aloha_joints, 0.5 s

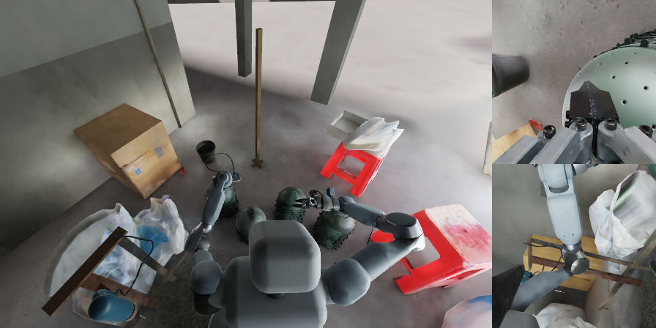R joints 36 27 -111 81 118 -31 -80, 430 -183 507, 4 100 3, 26 2 -96, 101. L joints 19 -71 -4 -78 62 31 76, 706 198 362, 58 0 -82, -80 -21 -56, 0. Camera -110 78 1475, 66 0 -75, -2 -100 -2
[0.338, -1.235, -0.077, -1.364, 1.077, 0.547, 1.322, 0.00, 0.635, 0.463, -1.933, 1.410, 2.064, -0.542, -1.399, 0.99]

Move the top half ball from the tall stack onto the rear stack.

[-0.141, -1.088, 0.441, -0.940, 0.578, 0.550, 1.528, 0.00, 0.635, 0.463, -1.933, 1.410, 2.064, -0.542, -1.399, 1.00]
